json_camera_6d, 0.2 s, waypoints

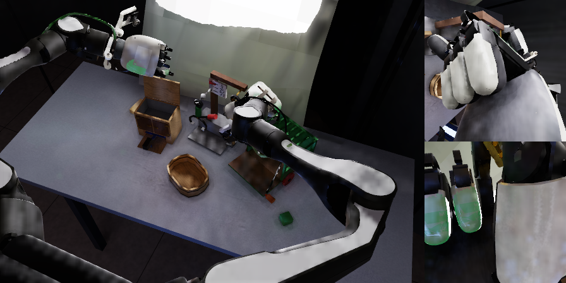R 59 -87 988, -62 -12 77, -75 39 -54, 17, tips 31 94 75, 35 54 80, 26 77 6, 42 73 -5, 58 70 -17. L -152 -207 1001, 16 27 95, 93 27 -24, 38, tips 18 -100 73, 21 -41 88, 10 -74 11, 26 -74 1, 43 -74 -10. Camera 880, 0 -63 -77
{"right": {"position": [0.059, -0.087, 0.988], "rotation": [0.233, 0.914, 0.331, -0.746, 0.387, -0.542], "gripper": 0.017, "thumb": [0.031, 0.094, 0.075], "index": [0.035, 0.054, 0.080], "middle": [0.026, 0.077, 0.006], "ring": [0.042, 0.073, -0.005], "little": [0.058, 0.070, -0.017]}, "left": {"position": [-0.152, -0.207, 1.001], "rotation": [0.317, -0.925, 0.207, 0.934, 0.268, -0.235], "gripper": 0.038, "thumb": [0.018, -0.100, 0.073], "index": [0.021, -0.041, 0.088], "middle": [0.010, -0.074, 0.011], "ring": [0.026, -0.074, 0.001], "little": [0.043, -0.074, -0.010]}}

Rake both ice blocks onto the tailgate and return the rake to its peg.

{"right": {"position": [0.056, -0.090, 0.976], "rotation": [0.243, 0.912, 0.331, -0.748, 0.393, -0.535], "gripper": 0.000, "thumb": [0.031, 0.094, 0.075], "index": [0.035, 0.054, 0.080], "middle": [0.026, 0.077, 0.006], "ring": [0.042, 0.073, -0.005], "little": [0.058, 0.070, -0.017]}, "left": {"position": [-0.152, -0.207, 1.001], "rotation": [0.328, -0.921, 0.209, 0.932, 0.279, -0.230], "gripper": 0.045, "thumb": [0.018, -0.100, 0.073], "index": [0.021, -0.042, 0.087], "middle": [0.010, -0.074, 0.011], "ring": [0.026, -0.074, 0.001], "little": [0.043, -0.074, -0.010]}}
